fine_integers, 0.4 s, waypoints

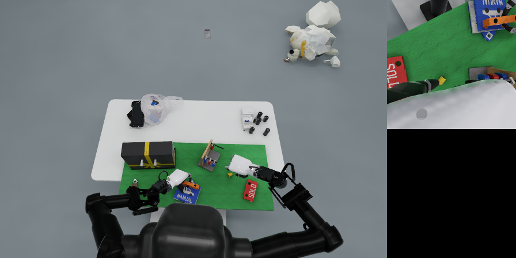R 352 -215 240, -17 30 -94, 46 87 19, 38, tips -56 110 186, -62 171 204, -63 120 151, -83 124 141, -103 129 132. L 314 6 113, -22 -66 -71, 93 -37 5, 17, tips 36 117 187, 39 172 198, 43 126 147, 64 131 139, 85 135 132. Camera 34 -18 1286, 47 1 -88, 4 -100 1
35247,-21470,24025,-6553,-28019,-3728,3767,-5617,10988,18643,-6235,17092,20374,-6315,11975,15063,-8324,12450,14077,-10343,12928,13177,31411,572,11329,21172,14125,-8253,1723,3607,11734,18736,3860,17245,19782,4295,12644,14654,6441,13128,13945,8537,13485,13220

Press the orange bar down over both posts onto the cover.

35290,-21479,24050,-6544,-28013,-3759,4343,-5610,11054,18619,-6238,17069,20374,-6315,11975,15063,-8324,12450,14077,-10343,12928,13177,31922,283,11351,22176,13549,-7192,0,3606,11712,18739,3860,17255,19783,4290,12643,14642,6441,13128,13945,8537,13485,13220
